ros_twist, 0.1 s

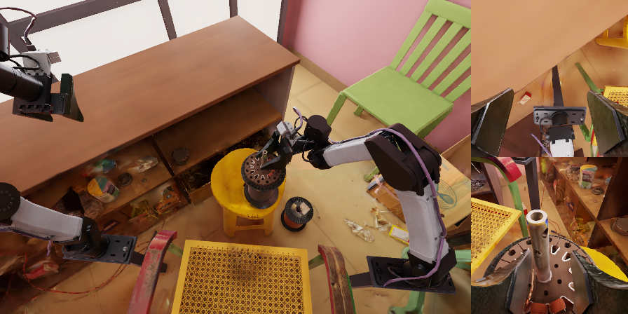R 302 -33 243, -37 93 0, 93 37 -1, 45. L 274 508 464, 46 -1 -89, 2 -100 2, 87. Camera -92 -2 883, 53 8 -84, 8 -100 -4

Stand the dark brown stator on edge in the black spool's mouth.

right_twist: {linear: {x: 0.000, y: 0.000, z: 0.000}, angular: {x: -0.04, y: 0.03, z: 0.00}}
right_gripper: {position: 0.044}
left_twist: {linear: {x: 0.000, y: 0.000, z: 0.000}, angular: {x: 0.00, y: 0.00, z: 0.00}}
left_gripper: {position: 0.087}
